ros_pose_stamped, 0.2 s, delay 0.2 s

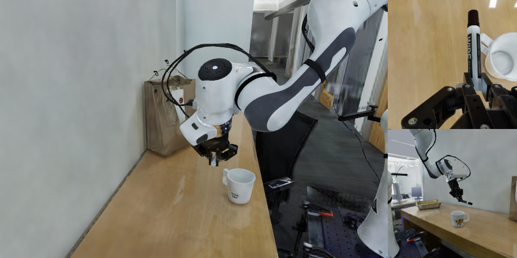R 504 47 161, 10 -46 -88, -99 -12 -5, 18. Camera 326 703 529, 33 -87 -36, -93 -36 2
pose: {position: {x: 0.5041, y: 0.0472, z: 0.1606}, orientation: {x: 0.720, y: -0.649, z: 0.200, w: 0.142}}
gripper: {position: 0.0181}

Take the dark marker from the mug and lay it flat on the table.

pose: {position: {x: 0.5319, y: 0.0592, z: 0.0465}, orientation: {x: 0.739, y: -0.594, z: 0.246, w: 0.202}}
gripper: {position: 0.0000}
